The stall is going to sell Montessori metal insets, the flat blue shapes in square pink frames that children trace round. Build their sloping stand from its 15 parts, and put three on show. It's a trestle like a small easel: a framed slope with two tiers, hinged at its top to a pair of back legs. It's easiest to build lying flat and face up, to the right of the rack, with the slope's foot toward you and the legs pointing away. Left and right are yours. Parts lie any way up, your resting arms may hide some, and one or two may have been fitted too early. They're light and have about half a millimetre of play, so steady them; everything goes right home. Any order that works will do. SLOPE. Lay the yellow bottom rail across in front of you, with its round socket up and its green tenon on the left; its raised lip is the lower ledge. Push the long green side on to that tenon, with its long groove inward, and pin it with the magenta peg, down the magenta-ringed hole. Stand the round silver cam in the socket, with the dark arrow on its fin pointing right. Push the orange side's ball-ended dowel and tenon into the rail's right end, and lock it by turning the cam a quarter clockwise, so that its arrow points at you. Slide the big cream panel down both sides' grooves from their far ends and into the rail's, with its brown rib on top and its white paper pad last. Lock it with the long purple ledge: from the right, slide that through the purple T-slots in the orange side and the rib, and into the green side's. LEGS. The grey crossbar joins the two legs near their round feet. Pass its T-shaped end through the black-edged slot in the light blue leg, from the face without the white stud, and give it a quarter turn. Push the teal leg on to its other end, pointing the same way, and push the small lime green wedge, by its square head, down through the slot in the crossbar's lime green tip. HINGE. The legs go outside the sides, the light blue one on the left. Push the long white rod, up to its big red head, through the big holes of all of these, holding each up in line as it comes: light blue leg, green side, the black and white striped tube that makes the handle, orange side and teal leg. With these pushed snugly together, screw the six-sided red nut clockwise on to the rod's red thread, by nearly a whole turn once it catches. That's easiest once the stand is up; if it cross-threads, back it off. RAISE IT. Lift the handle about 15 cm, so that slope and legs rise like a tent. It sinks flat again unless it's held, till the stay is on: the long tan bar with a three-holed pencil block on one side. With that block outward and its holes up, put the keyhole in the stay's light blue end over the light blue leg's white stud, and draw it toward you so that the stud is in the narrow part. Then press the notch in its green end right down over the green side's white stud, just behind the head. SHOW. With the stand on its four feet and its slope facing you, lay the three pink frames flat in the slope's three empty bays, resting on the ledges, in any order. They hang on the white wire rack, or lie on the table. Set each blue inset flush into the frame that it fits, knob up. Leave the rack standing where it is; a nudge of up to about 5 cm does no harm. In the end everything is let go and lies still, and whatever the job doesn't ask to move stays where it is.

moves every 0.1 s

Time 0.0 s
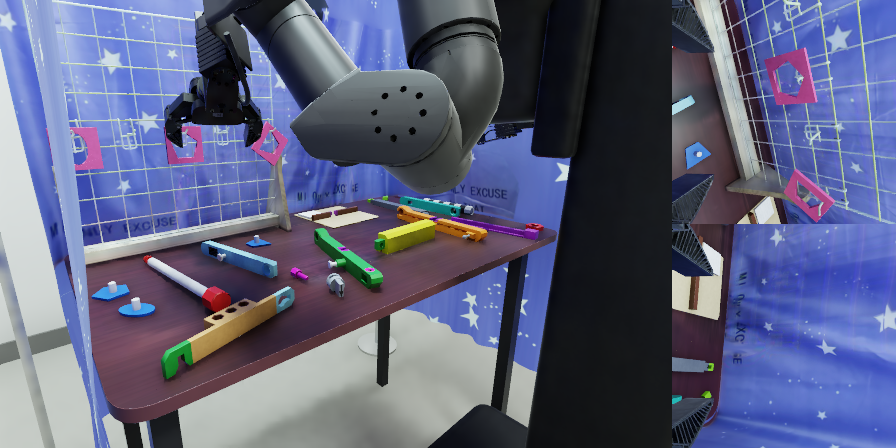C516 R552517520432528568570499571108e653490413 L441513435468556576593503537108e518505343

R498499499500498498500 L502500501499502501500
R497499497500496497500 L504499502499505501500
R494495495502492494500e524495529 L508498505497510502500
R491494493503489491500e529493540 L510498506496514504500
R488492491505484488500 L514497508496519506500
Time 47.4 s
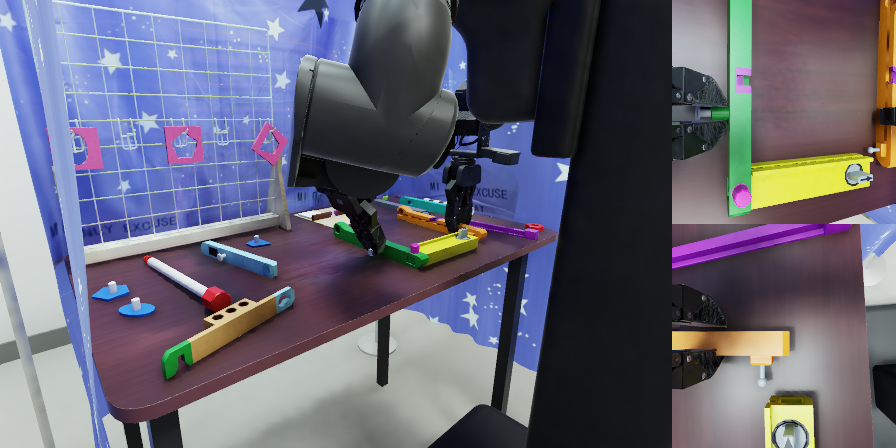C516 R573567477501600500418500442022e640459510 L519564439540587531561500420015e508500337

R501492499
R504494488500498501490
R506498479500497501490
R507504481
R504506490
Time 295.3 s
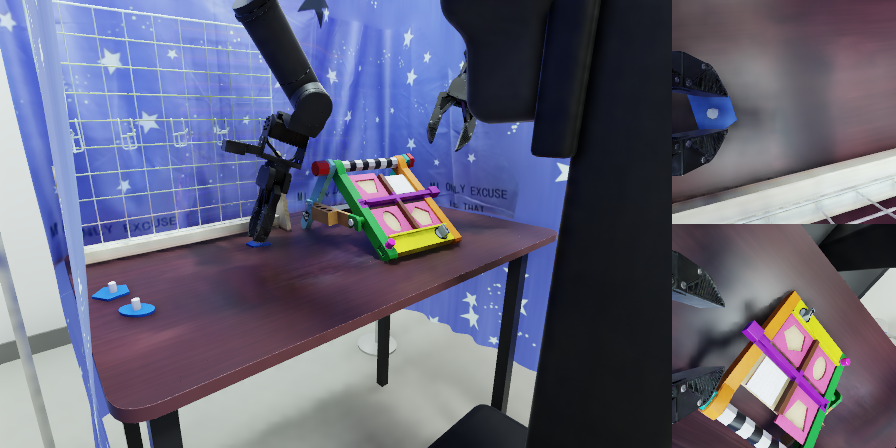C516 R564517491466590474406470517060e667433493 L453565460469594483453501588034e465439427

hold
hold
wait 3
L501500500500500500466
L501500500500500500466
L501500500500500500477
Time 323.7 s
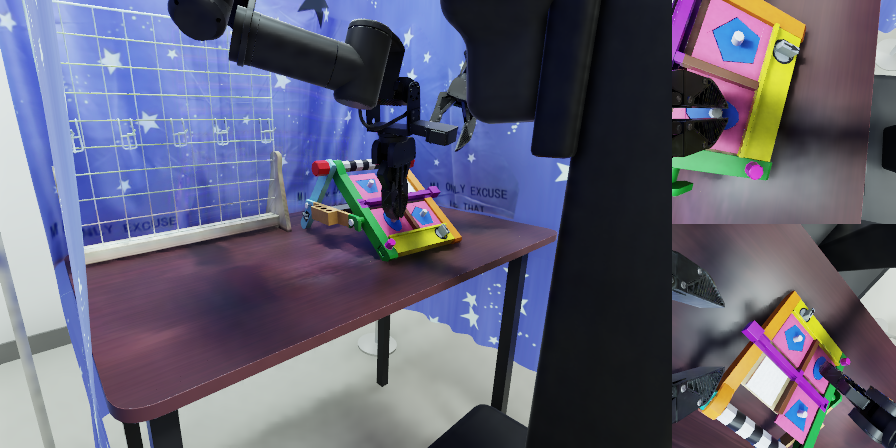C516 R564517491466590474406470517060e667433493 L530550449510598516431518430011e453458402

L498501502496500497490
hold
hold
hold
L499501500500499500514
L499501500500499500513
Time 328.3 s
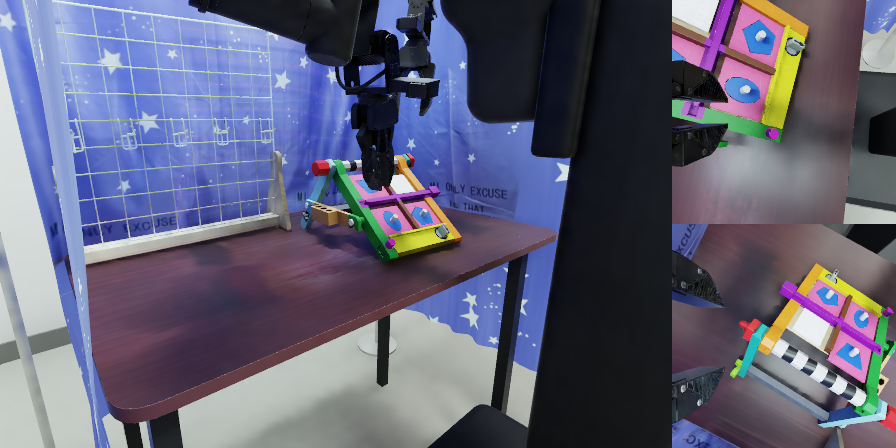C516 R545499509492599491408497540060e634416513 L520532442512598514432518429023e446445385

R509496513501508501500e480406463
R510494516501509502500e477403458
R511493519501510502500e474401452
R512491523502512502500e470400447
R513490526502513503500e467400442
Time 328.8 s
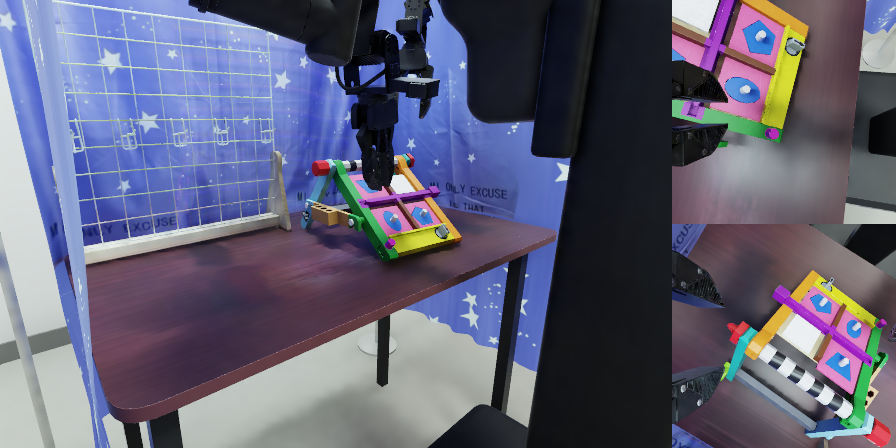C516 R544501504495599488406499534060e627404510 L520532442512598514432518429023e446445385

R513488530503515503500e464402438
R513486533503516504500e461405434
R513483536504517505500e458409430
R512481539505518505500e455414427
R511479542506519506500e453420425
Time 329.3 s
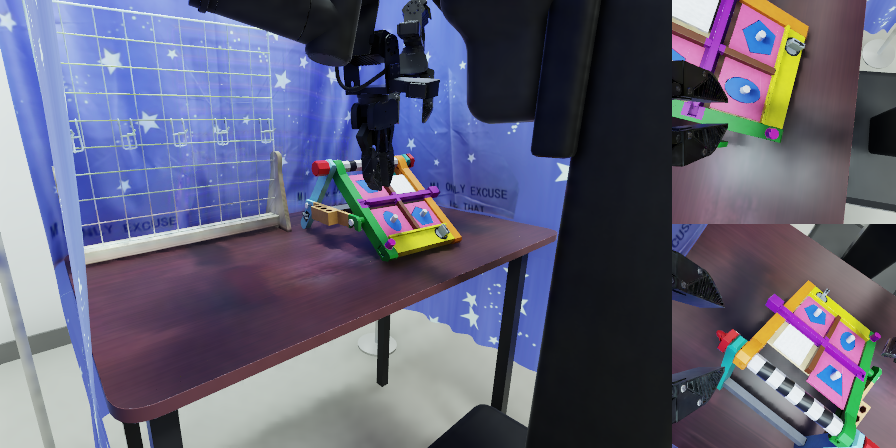C516 R545504501499599485405503530060e616390503 L520532442512598514432518429023e446445385

R509477545506520507500e451427424
R507475547507520508500e455437428
R505473549508520508500e467448437
R503471550509520509500e479458446
R502471550509519509500
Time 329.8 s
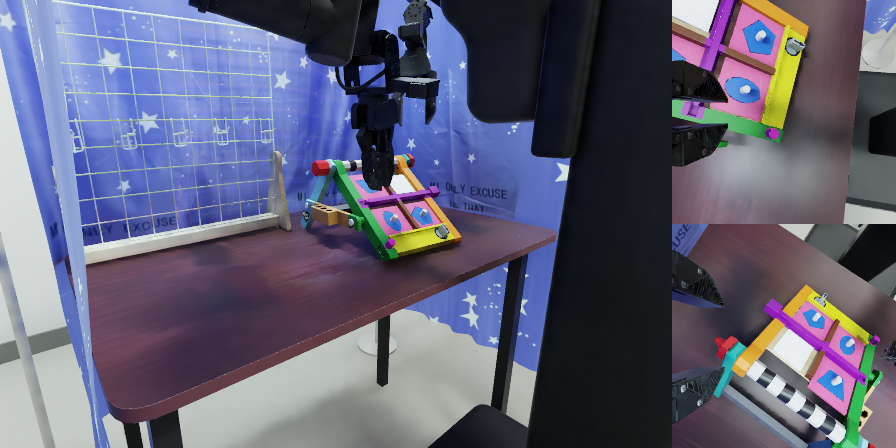C516 R547505501500599485406505533060e603378492 L520532442512598514432518429023e446445385

R501472547509517509500
R499475540507516509500e506482475
R500477536506515508500e505483477
R501476539507515508500
R499475539507515509500
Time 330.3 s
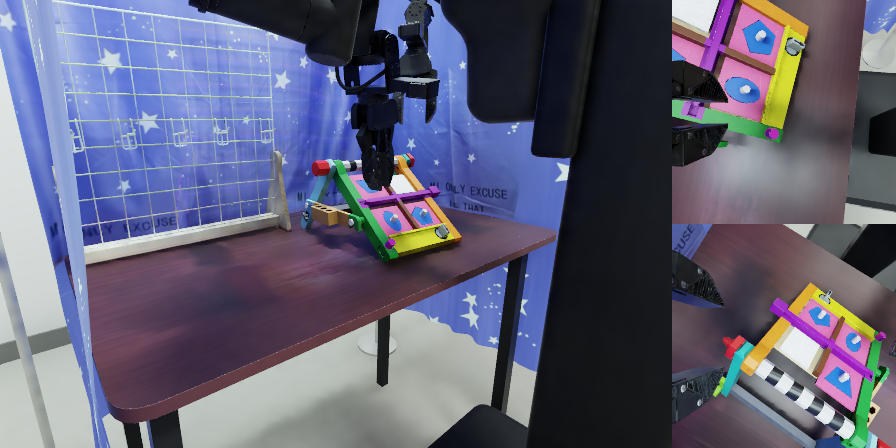C516 R547504504498599486407503536060e600375488 L520532442512598514432518429023e446445385

R498475538507515509500
R501480531506511506500
R504486523504507503500
R504491515503505502500
R502494509502503501500
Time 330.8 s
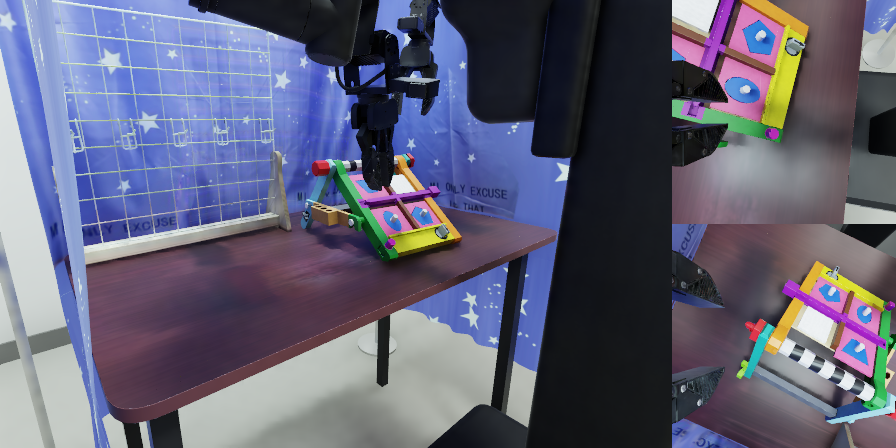C516 R547499511491599492411496545060e604373485 L520532442512598514432518429023e446445385

R501497504
R501499503
R501499502
hold
hold
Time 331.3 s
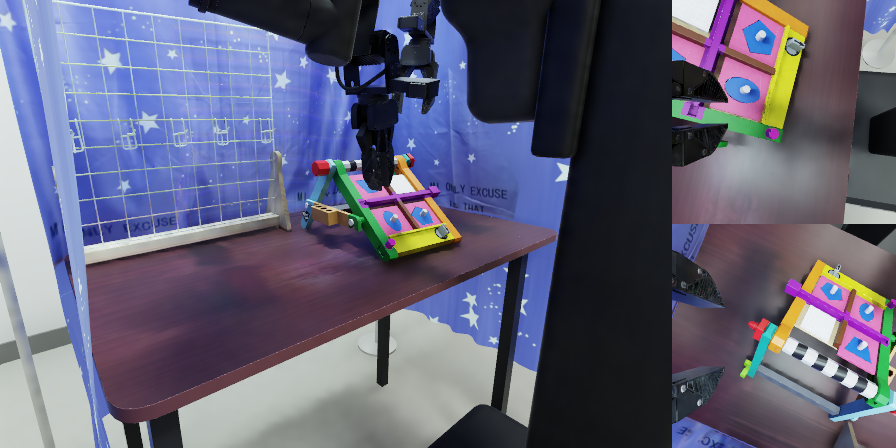C516 R547498512491599492411495546060e604372484 L520532442512598514432518429023e446445385

hold
hold
hold
hold
hold
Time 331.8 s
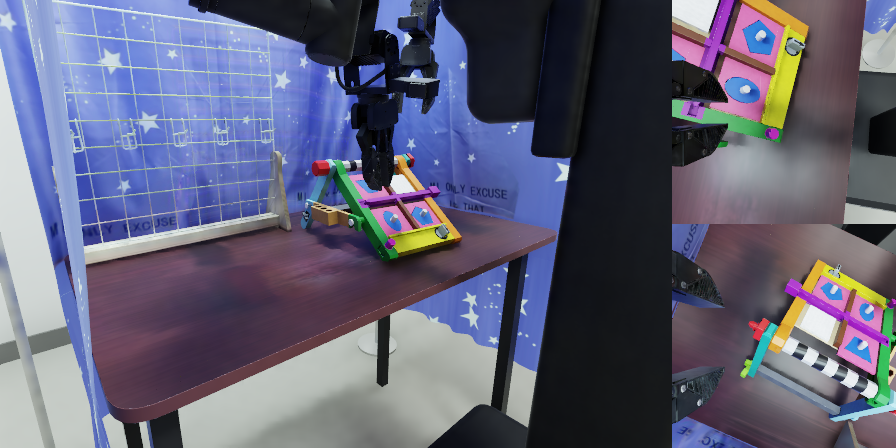C516 R547498512491599492411495546060e604372484 L520532442512598514432518429023e446445385

hold
hold
hold
hold
hold
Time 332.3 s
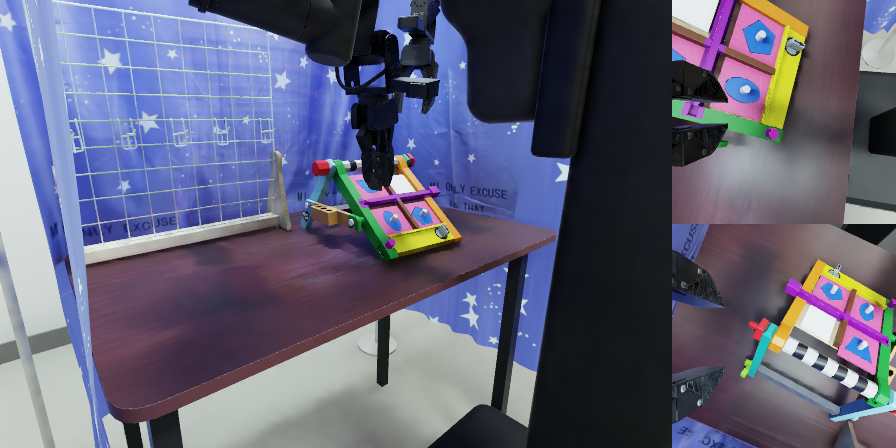C516 R547498512491599492411495546060e604372484 L520532442512598514432518429023e446445385

done
